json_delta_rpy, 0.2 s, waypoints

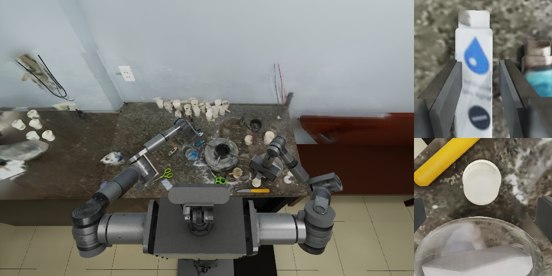R 339 -318 122, -1 0 -100, 60 80 0, 68. L 669 50 36, 25 -35 -90, -82 -57 -1, 22. Camera -126 -24 1315, 52 1 -86, 0 -100 -1

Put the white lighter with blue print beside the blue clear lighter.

{"right": {"position": {"x": 0.1, "y": 0.0, "z": 0.0}, "rotation": {"roll": 0.0, "pitch": 0.0, "yaw": -0.1}, "grip": 0.86}, "left": {"position": {"x": -2.1, "y": -1.0, "z": -11.3}, "rotation": {"roll": 0.0, "pitch": 0.1, "yaw": -0.1}, "grip": 0.00}}
